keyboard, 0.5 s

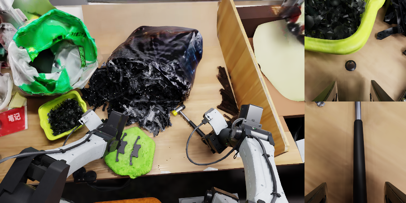R 201 698 241, -31 87 39, 78 1 62, 60. L -244 741 287, -55 66 52, 68 -1 73, 36. Camera 774, -2 88 48, 100 2 0

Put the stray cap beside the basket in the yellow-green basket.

L> x1
